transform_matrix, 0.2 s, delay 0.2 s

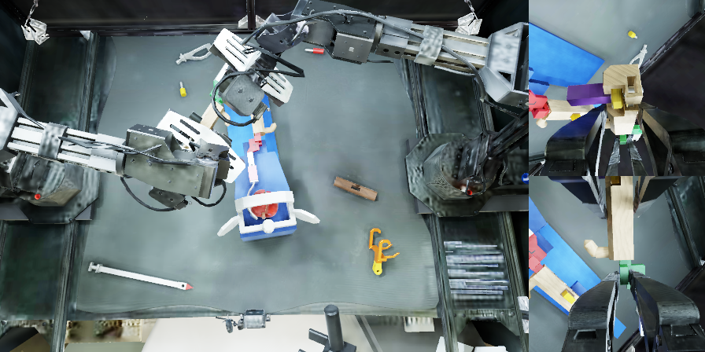R 107 46 237, -11 58 -80, 44 75 49, 8. L 49 86 222, 61 17 -77, 43 74 51, 25. Camera -198 -18 812, 25 -1 -97, -2 -100 1
right matrix: -0.889 0.445 -0.107 0.107 0.306 0.752 0.583 0.046 0.340 0.486 -0.805 0.237; gripper: 0.008
left matrix: -0.664 0.434 0.609 0.049 0.646 0.743 0.175 0.086 -0.377 0.509 -0.774 0.222; gripper: 0.025

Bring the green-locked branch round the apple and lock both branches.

right matrix: -0.887 0.450 -0.106 0.107 0.311 0.750 0.583 0.045 0.342 0.484 -0.805 0.237; gripper: 0.000
left matrix: -0.662 0.435 0.610 0.049 0.646 0.744 0.170 0.087 -0.380 0.507 -0.774 0.221; gripper: 0.038
